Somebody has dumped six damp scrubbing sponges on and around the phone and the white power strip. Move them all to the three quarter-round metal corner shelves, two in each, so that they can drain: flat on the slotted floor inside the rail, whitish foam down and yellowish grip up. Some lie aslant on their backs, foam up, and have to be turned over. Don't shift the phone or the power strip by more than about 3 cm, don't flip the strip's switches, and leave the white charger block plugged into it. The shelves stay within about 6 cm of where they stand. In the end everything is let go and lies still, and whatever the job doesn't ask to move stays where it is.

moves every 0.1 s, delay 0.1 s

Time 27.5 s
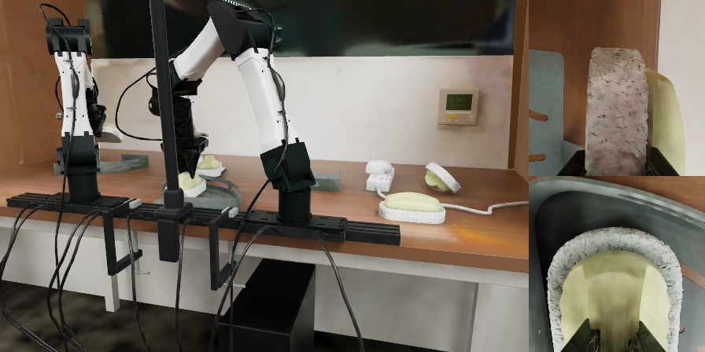C513 R450563512504599516597500477012 L357543603487554583516418556020

L505512498498502499490
R499502501500500500490 L505512498498502499490
R499502501 L505512498498502499490
R500502501500500499504 L505512498498502499490
L505512498498502499490
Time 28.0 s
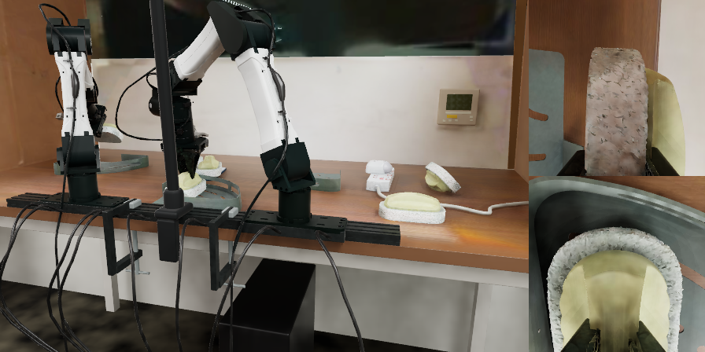C513 R450563512504599515597500477012 L357543603487554583516418556020

R500502500499500499490 L505512498498502499490
R500502501 L505511499498502499490
R499502501500500500504 L504509500
R499502501 L503507501
R499502501500500500490 L502507500
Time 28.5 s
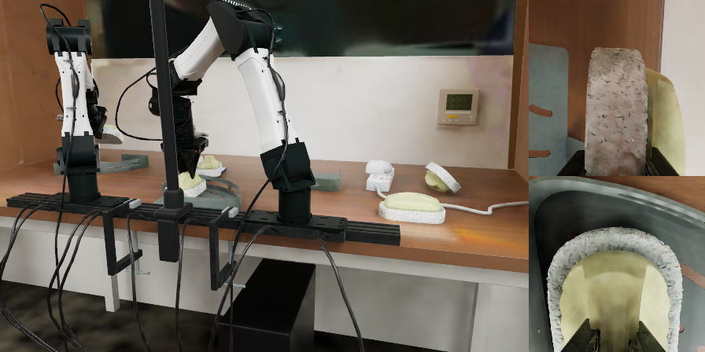C513 R450563512504599515597500477012 L358544603488555583516419556020

L502507500
R500502500499500499504 L502507500
L502507500
R499502501500500500490 L502507500
R499502501 L502506500
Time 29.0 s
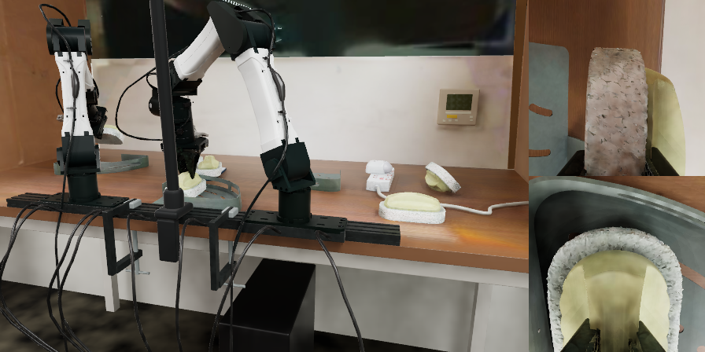C513 R450563512504599515597500477012 L358545603489555583516419556020

R499502501500500499504 L501504500
hold
R500502500500500499490
R499502501
R499502501500500500504
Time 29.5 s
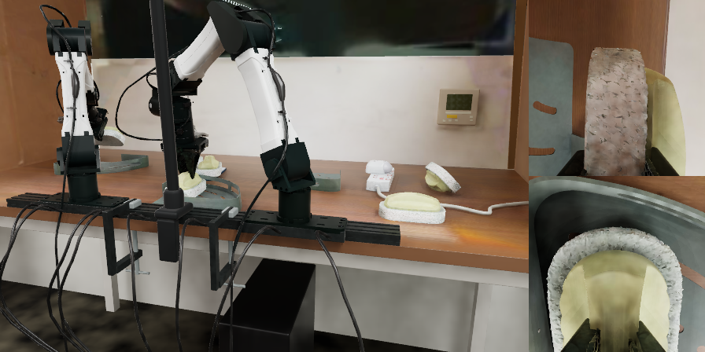C513 R450563512504599515597500477012 L358546603489556582516419557020

R500502501500500499540
R500502500499500499540
R500502500500500499523
R499502501
R499502501
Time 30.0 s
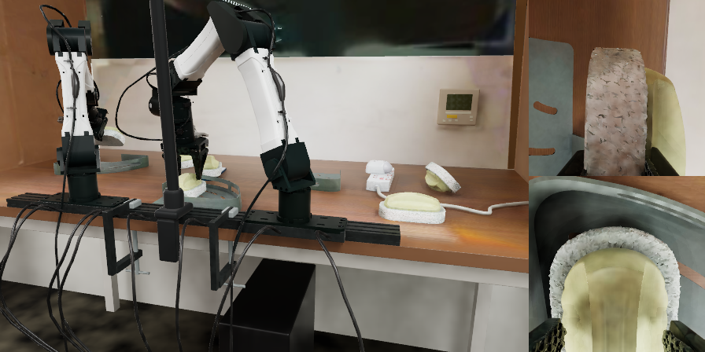C513 R450563512504599515597500477051 L358546603490556582516419557020

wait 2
R500497501 L501503502502500499490
R500492501 L502506503503500499490
R500477504 L504517503503500498490
R501464507 L506526502502499497490
R512460522504498502500 L506532500500499496490
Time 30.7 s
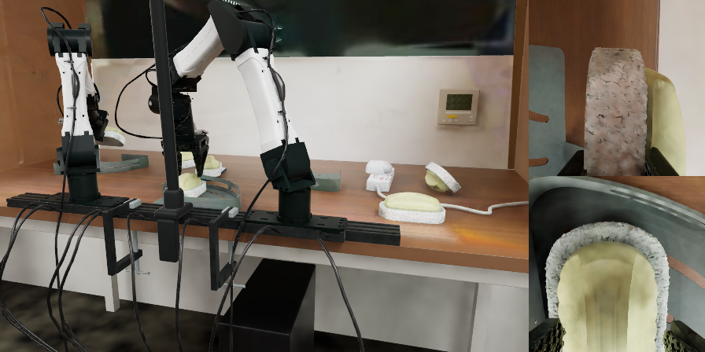C513 R451560511507599513597497477052 L358548605489551585518417552020

R524461536507497503500 L504533498499499496490
R546471550510496501500 L502527498499499497490
R559479558512494500500 L501523498499499497490
R570486558512492497500 L501516499
R578493550511491493500 L500511499
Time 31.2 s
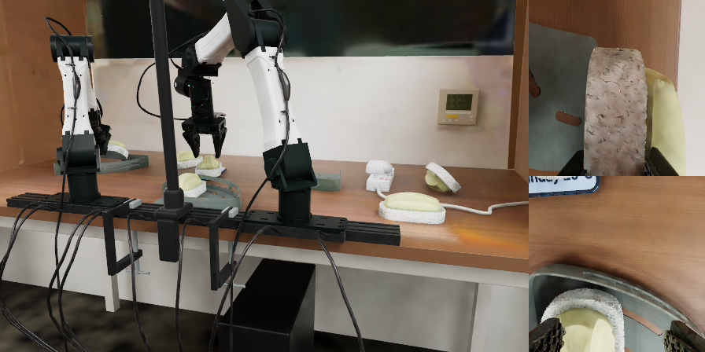C513 R464551528503598521598502478052 L360559605490551585517416552020

R583496541509490489500 L500505499
R585495535509490488500 L500502499
R588492528509490486500
R590490523508491485500
R591489515507491483500
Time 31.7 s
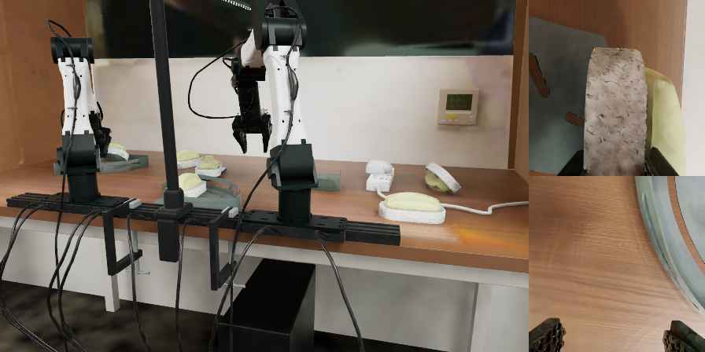C513 R497551546510594533598495483052 L360561605490552585517417553020

R592490510506492483500
R593490500504492481500
R593489495502493480500
R591488487500494480500
R590488482499495479500
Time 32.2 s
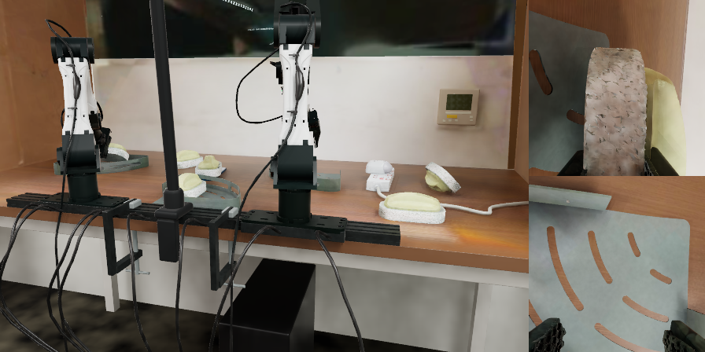C513 R535549551526587541597478487052 L360561605491552585515416553020

R589488474498496479500
R587487469496496478500
R584487461494497478500
R581486457492498478500
R578486450490499479500
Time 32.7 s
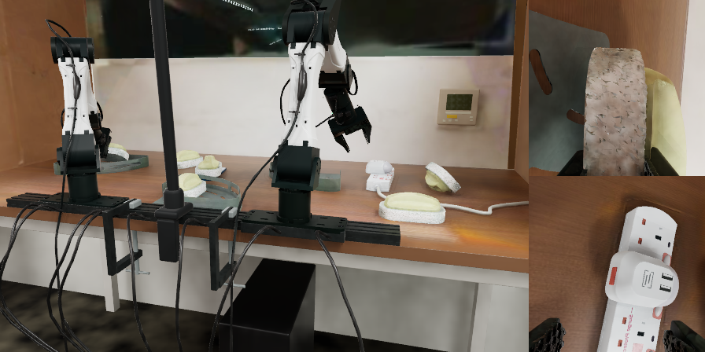C513 R571546542546579540588455488052 L360561604491552585515416553020

R575486446489499479500
R562492448489499482500
R550499452489499484500
R530506467491499489500
R516509478493499493500
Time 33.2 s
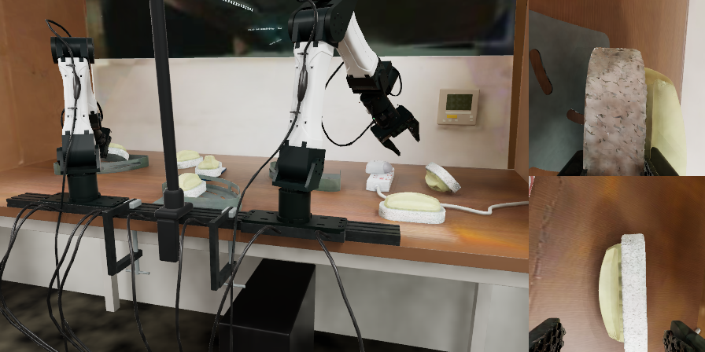C513 R600545523564570531575434493052 L360561604491552585515416553020

R507505487496500496500
R503504491498500498500
R503503491
R503502491
R503502492
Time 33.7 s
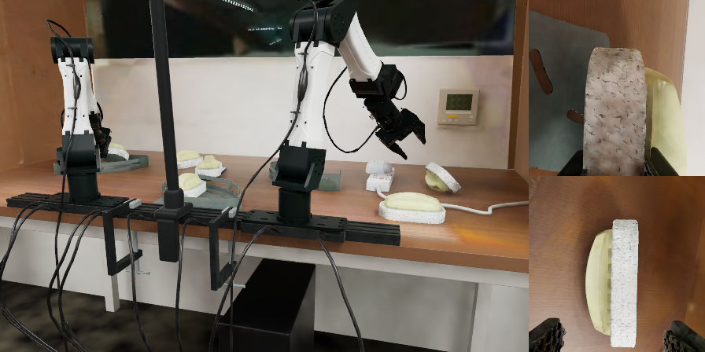C513 R600546522565569531573432497052 L360561604491552585515416553020

R503501492
R503501492
R503501492
R503501492
R503501492
R502501493
R501498496
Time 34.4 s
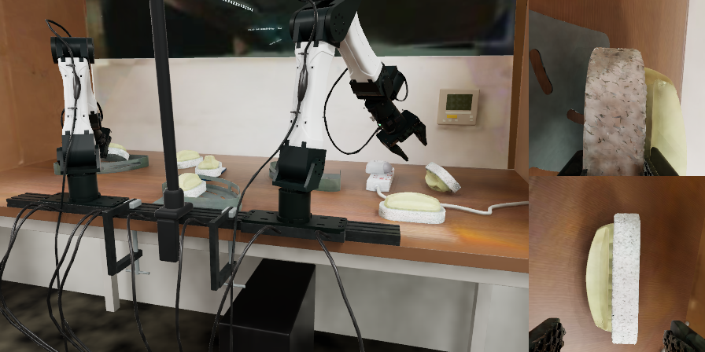C513 R601547520565569530573432497052 L360561604491552585515416553020

R501497498
R501496499
R501496499
R501496499
R501496499
R501496499
R501496499
R501496499
R500497499
R500498499
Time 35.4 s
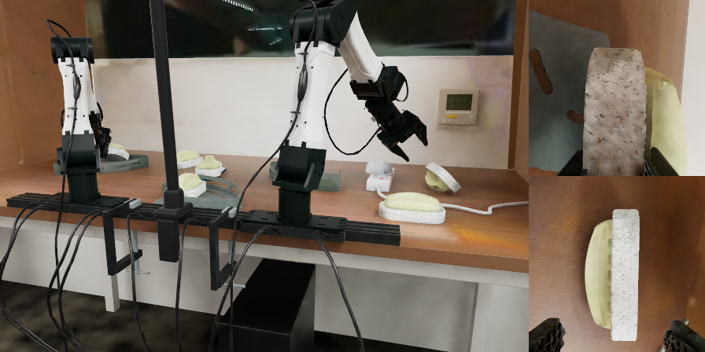C513 R601547520566569530573432496052 L360561604491552585515416553020

hold
hold
hold
R500500500500500500524 L500500500500500501533
R500500501500500500524 L500500500500500501533
R500500500500500500511 L500500500500500500519
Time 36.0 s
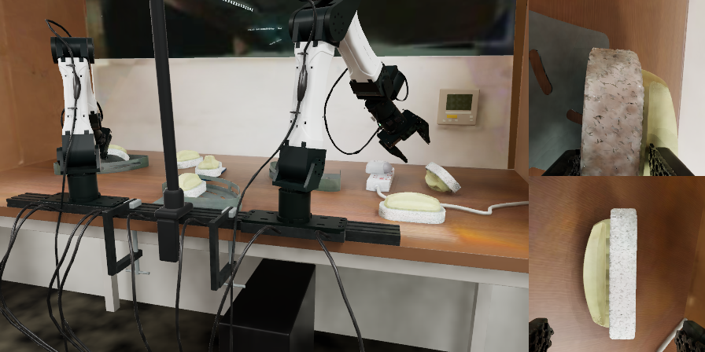C513 R601547520566569530573432496070 L360561605491552585515416553042

hold
hold
hold
R506505503 L499501498
R512510505 L498501496
R522521510 L497502490
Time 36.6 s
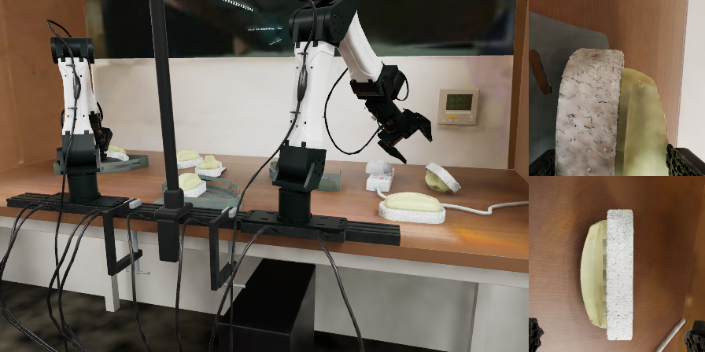C513 R602546520567567530572431495075 L360561604491552585515416553051

R529533515 L497502485
R531536518499499502500 L493499480
R529532519 L491493477
R523524518500497502500 L491473480503500502500
R519521518500497502500 L491457482504500502500
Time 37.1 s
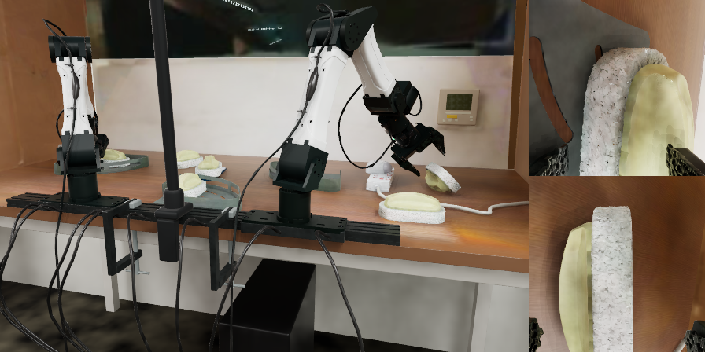C513 R613556522569567527571430494075 L359566597491555583513418556051

R513516516501497502500 L499443496502505505500
R510513514501497502500 L507437507499509508500
R506510511501497502500 L524439530496521517500
R505508510501497502500 L537436547495530525500
R503508510501498502500 L558443552493542532500
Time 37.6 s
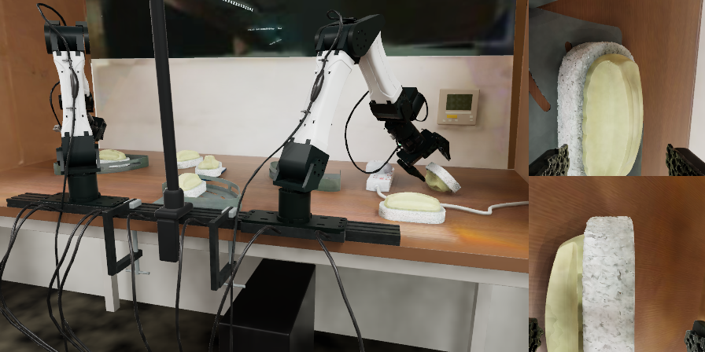C513 R617560524568568527571430494075 L361551596496563578524425562051

R503508510501498502500 L568456548491547536500
R503508510501498502500 L572474534490551538500
R502508510501498502500 L575482524490554539500
R502508510501498502500 L575485513492556538500
R502508510501498502500 L575485507495558536500
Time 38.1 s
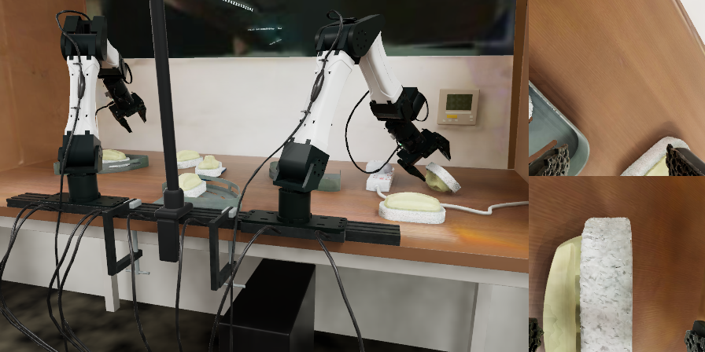C513 R617560524568568528571430494075 L392538609517580558582456537051

R502508509501498502500 L573491497496560533500
R502508510501498502500 L571497491497561531500
R501507507 L560506489498554526500
R501505507 L550513489500548522500
R501505507 L529515493501532515500
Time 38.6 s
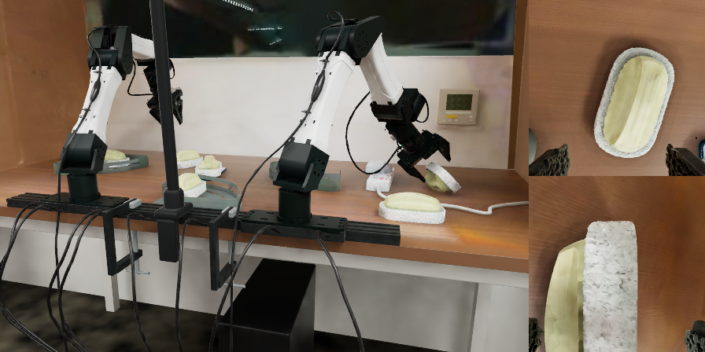C513 R617560525568568528572431495075 L423538605522592533594489468051

R501504507 L514514496501520510500
R501504507 L503507499501510506500
R501505507 L500505500500505504500
R501505507 L501505500500502503500
R501505507 L501505500
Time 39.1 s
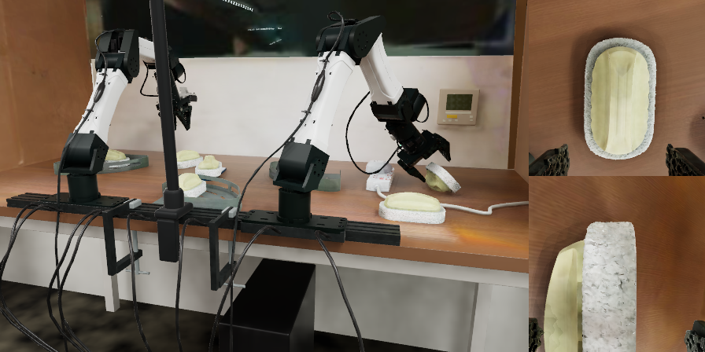C513 R617560525568568528572431495075 L428541604520594529585498448051

R501505507 L501504499
R501505507 L501505499
R501505506 L501505499
R500504505 L501505499
R499502503 L502504498
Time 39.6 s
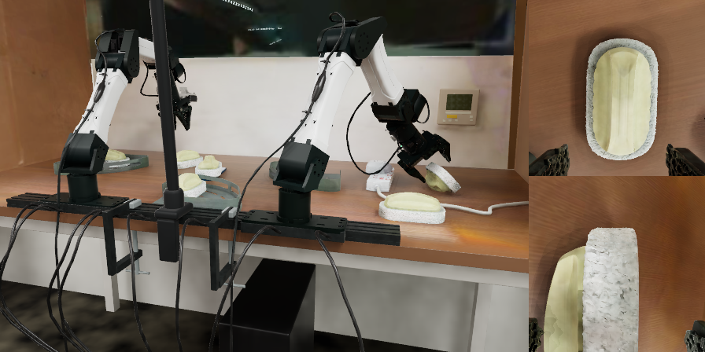C513 R618561526567568529572431495075 L428541604519594530585499448051

R500501503 L502505498
R500501503 L502505498
R500501502 L502504498
R500501502 L502504499
R499502502 L502503499
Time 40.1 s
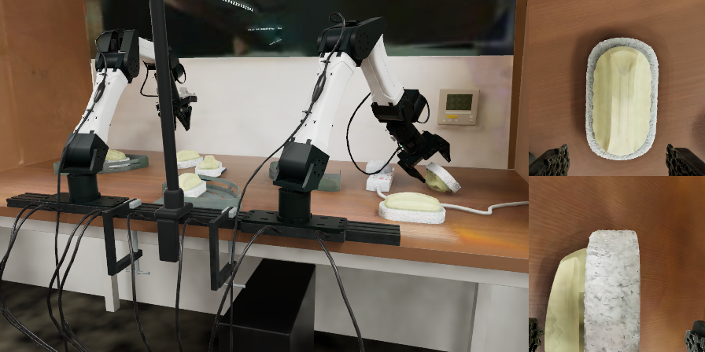C513 R618561526567568529572431495075 L428541604519594529585499448051

R499502502 L502503499
R499502502 L502503499
R499502502 L502503499
R499502502 L502503499
R500502502 L502503499
L502503499
L501502499
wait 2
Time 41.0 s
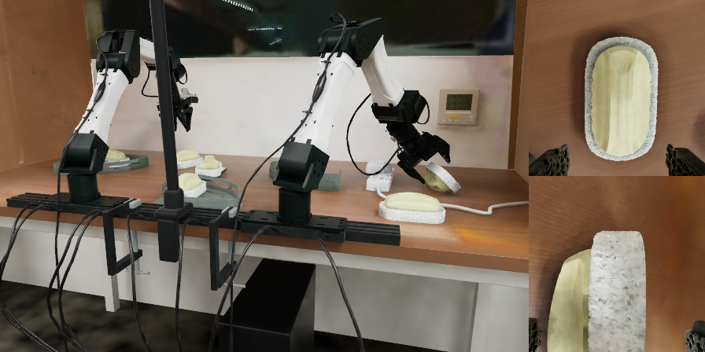C513 R618562526567569529573431495075 L428542604518594529585500447051

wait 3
R499500500500500500460
R500500500500500500460
R500500499500500500460
R500500499500500500476
R499500500500500500487
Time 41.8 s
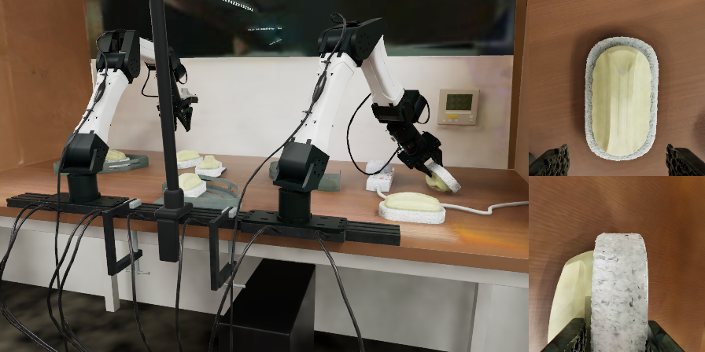C513 R618562526567569529573431495023 L428542604518594529585500447051

R499500500500500500493
R500500499500500500493
R500500499500500500493
R500495499 L501508502
R499491499 L503515504
R499475500 L507530508
R499459501 L509542510
R498440508502498501490 L509546509
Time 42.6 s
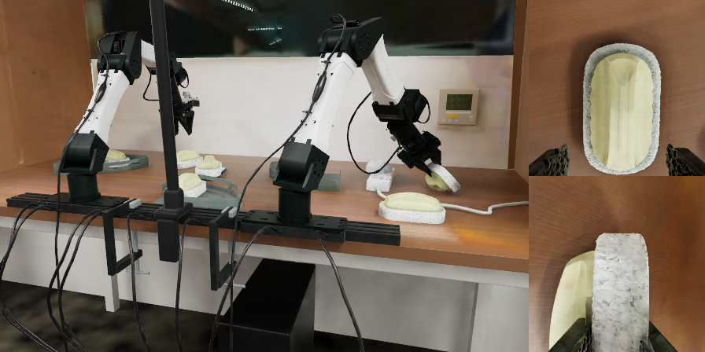C513 R617561526565571528575433497020 L430547606518594530585501447051

R498423517505497501490 L507543508
R498424524509496500490 L505532507
R496435526510496501490 L504524507
R492460518507497501490 L502516505
R492476510505498500490 L502512504
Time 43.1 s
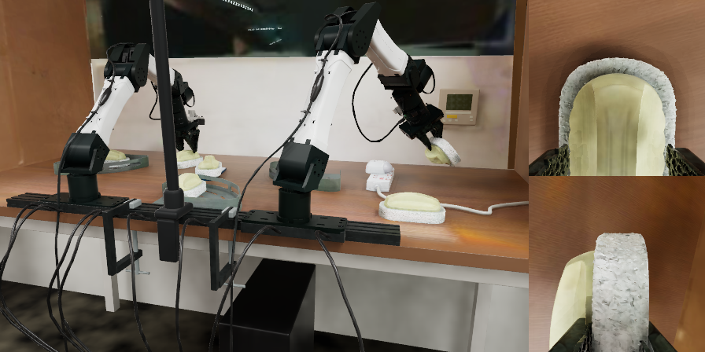C513 R618543531559574531579438498020 L433562609518594528584500446051

R493486504 L501507502
R494487502 L500504502
R494487501 L500502502
R494487501 L500502502
R494487501 L500502502
R495487501 L500502502
R495487501 L500502502
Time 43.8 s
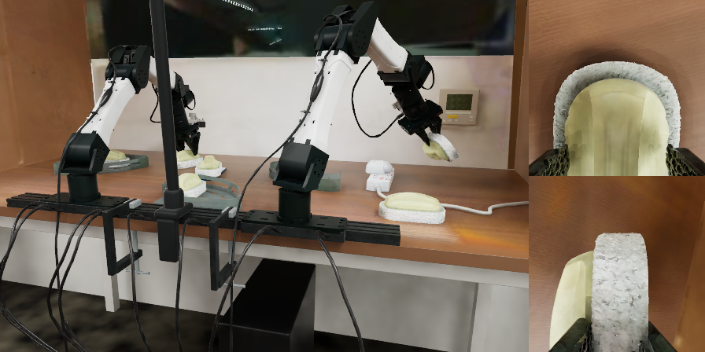C513 R617542533558574533579439498020 L433564610518594528584500446051

R495487501 L500502501
R496487501 L499502499
R496487501 L500502499
R496487501
R496487501
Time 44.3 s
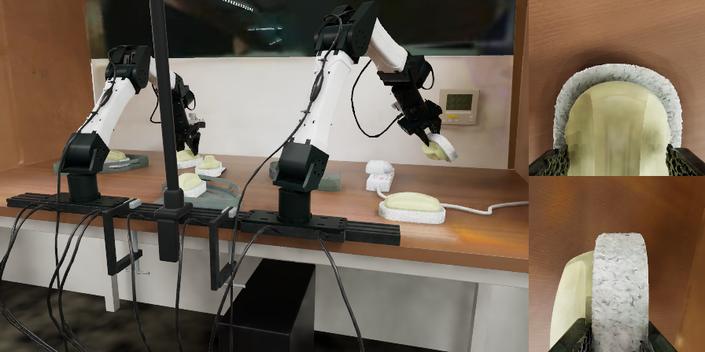C513 R617542533558575533579439498020 L433564610518594529585500447051

R496487501
R497487500
R498489500
R499495499
hold
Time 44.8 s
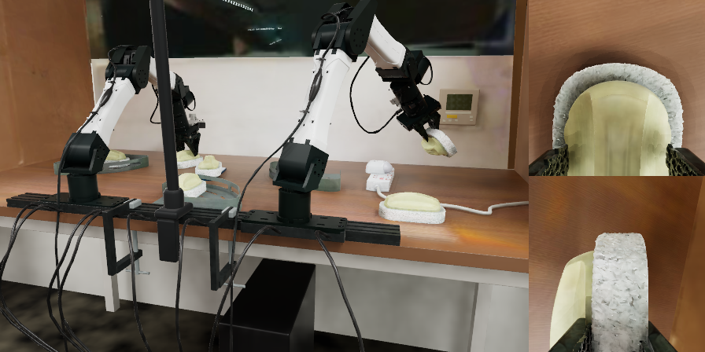C513 R616538533559573534578438497020 L433564610518594529585500447051

hold
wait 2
L500499501500501500460
L500499501500501500460
L500499501500501500476
L500499501500500500493
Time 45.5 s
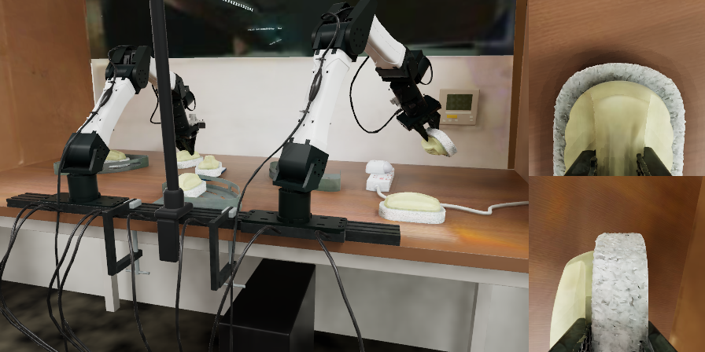C513 R616538533559573534578438497020 L433564610518594529585500447012

L500499501500500500495
hold
hold
R494496506500498504490 L500495501
R488491512501496507490 L500492501
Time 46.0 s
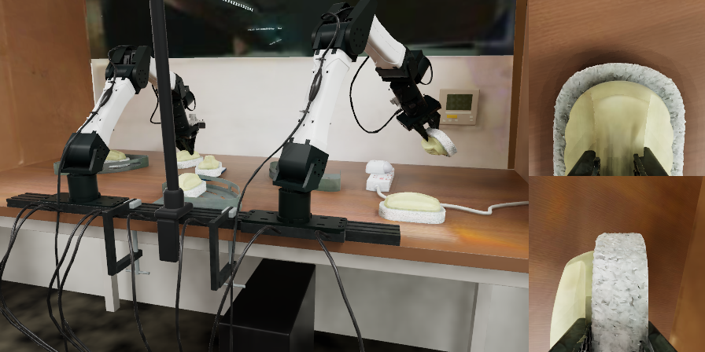C513 R615539533558574534579439498020 L433564610518594529585500447012

R473479530505493514490 L500481501
R460472544508490521490 L500470503
R443479551509488529490 L496455507503498499490
R433495553508488536490 L492445508504495499490
R423512546505489541490 L481445509504488499490
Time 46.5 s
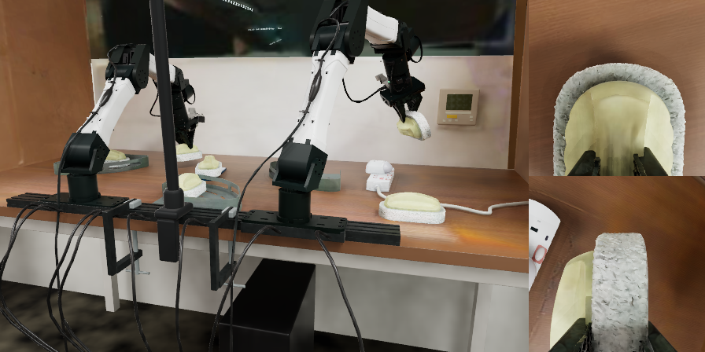C513 R598526542534585541592460506020 L433557608517595525585499448012

R418518542503491544490 L470448510505482498490
R414516535501493545490 L467462509504481498490
R412512532500495546490 L464470507503481499490
R411512527497497548490 L474475506504486499490
R410514524494498550490 L485477505504491499490
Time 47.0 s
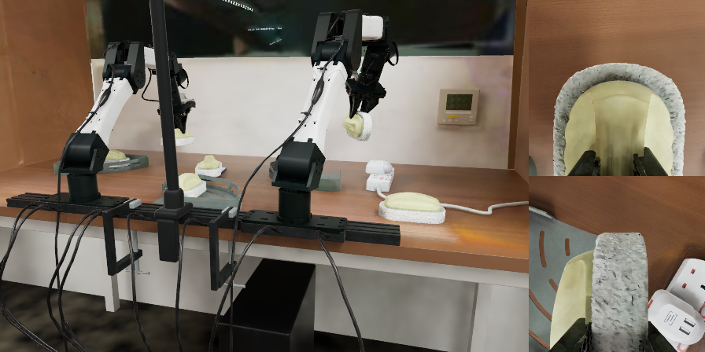C513 R564527553480590540598514517020 L426545609513595528593499463012

R412525522490500550490 L491478503504495499490
R414534521487501551490 L492478504505497499490
R427544515486502545490 L493480504505498499490
R439554509484502540490 L493480503504498499490
R463548506488503529490 L493480503504498499490
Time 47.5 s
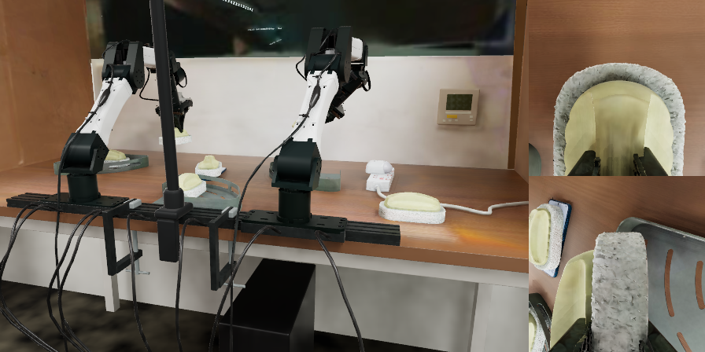C513 R531535559435570529575565514020 L424545610512595528594499466012

R479540504491503520490 L493480504505498499490
R490526502495502513490 L493481504505498499490
R495518502496501509490 L493481503504498499490
R496517501497500507490 L493481503504498499490
R497518501497500506490 L493481503504498499490
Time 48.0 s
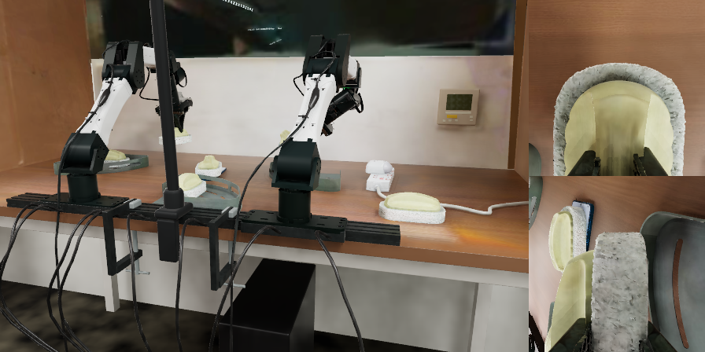C513 R524542560424560526563577508020 L424545610512595528594498467012

R497518501497500506490 L493481503504498499490
R498519501497500505490 L493481503505498499490
R498519501497500505490 L493481503504499499490
R498519501496500505490 L493481503504499499490
R498519501496500505490 L493481503504499499490
R498519501497500505490 L493481503504499499490
R498519501497500505490 L493481503504499499490
R498519501497500505490 L493481503504498499490
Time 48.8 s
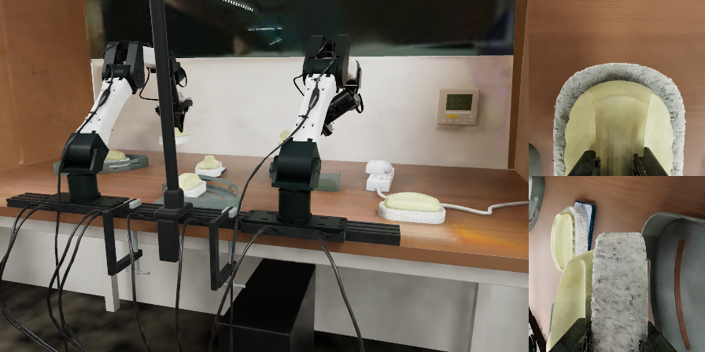C513 R524542560424559526563577508020 L424544610512595529594498467012

R498519501497500505490 L493483503504498500490
R498519501497500505490 L494486502504499500490
R498519501497500505490 L496486501503499500490
R498519501497500505490 L496487501503499500490
R498517500497500504490 L496486501503499499490
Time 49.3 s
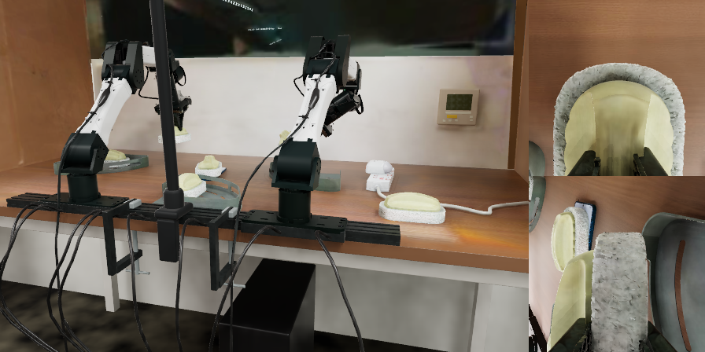C513 R524543561423558526562578507020 L424543610512595529595499467012

R499511499498500503490 L496486501503499499490
R500504500 L496486501503499499490
L496486501503499500490
L496487501503499500490
L497487501503499500490
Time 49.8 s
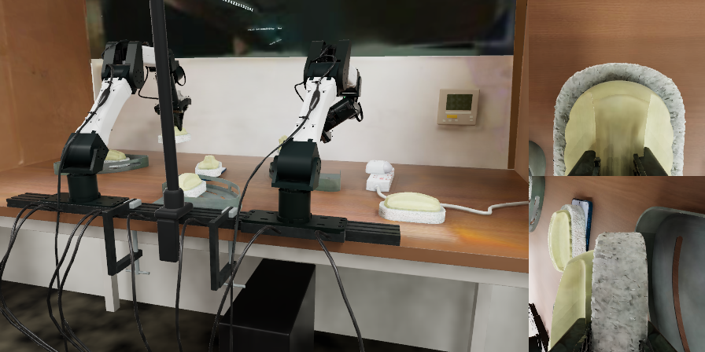C513 R523547560421557525559580505020 L423543610512595529595499468012

L497487501503500499490
L497486501503500499490
R499504500500500497490 L489484500503495499490
R497508500500499494490 L481481500503490500490
R495517498498499494490 L460477497502476499490
R495522497498499494490 L442475494501465499490
R497524497498500495490 L425479487500454499490
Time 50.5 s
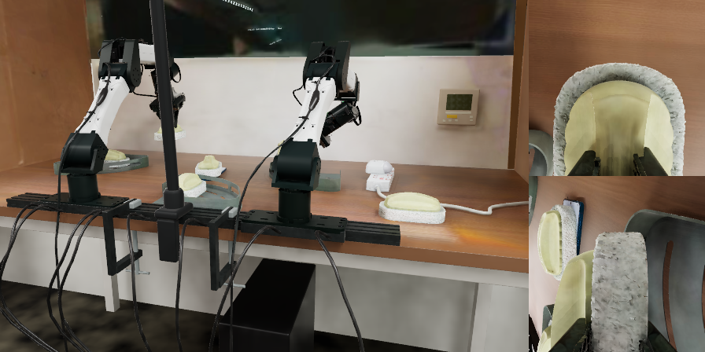C513 R522553561423558525561579507020 L414539611507594532599498484012

R500523496498500496490 L417484483499447499490
R501516497498500496490 L416490477499443499490
R500512497498500497490 L417495474499441499490
R500509498497500497490 L419500467500440500490
R500507497497500498490 L421503464500440501490
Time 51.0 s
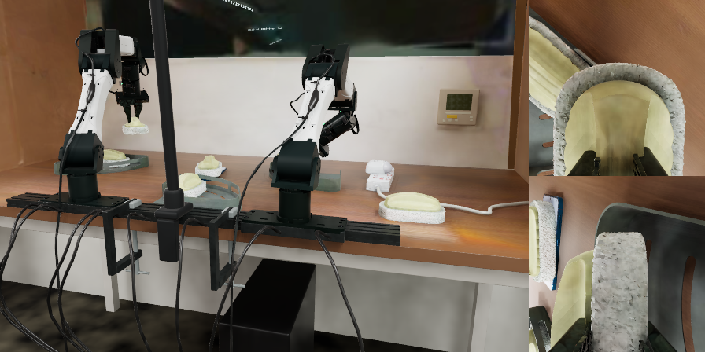C513 R522558561424559525563578508020 L384535604488595529589497545012

R500505498497500498490 L425509460501441502490
R500504498498500498490 L429515458501443503490
R500503498498500498490 L442523461500452504490
R500503498498500497490 L454527468500460504490
R500503498498500497490 L473522479500474504490
